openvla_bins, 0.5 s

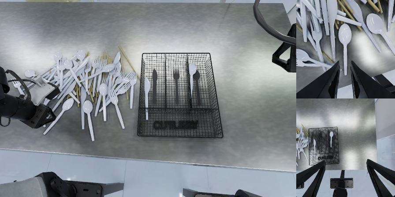R 275 -71 288, 7 -7 100, 100 4 -7, 98. L -329 58 561, 15 26 95, 88 40 -25, 28. Camera 560, -5 -43 -90

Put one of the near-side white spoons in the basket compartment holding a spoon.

128 128 128 128 128 128 255 129 133 137 128 128 128 75
